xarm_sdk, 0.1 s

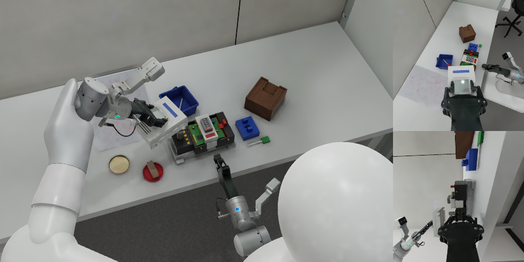R 455 14 58, 100 4 0, 0 0 -100, 11. L 557 166 216, 25 -59 -77, -92 -39 0, 52. Camera -76 235 1119, 51 -15 -84, -28 -96 0
right.set_servo_cartesian([454.9, 13.7, 58.0, -89.8, 0.1, -88.0])
right.set_gripper_position(129)
left.set_servo_cartesian([557.2, 166.1, 216.1, 179.9, -39.4, -66.9])
left.set_gripper_position(625)

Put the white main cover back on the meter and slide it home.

right.set_servo_cartesian([454.9, 13.7, 58.2, -89.8, 0.1, -88.0])
right.set_gripper_position(136)
left.set_servo_cartesian([557.4, 129.8, 231.9, 180.3, -39.8, -71.2])
left.set_gripper_position(139)
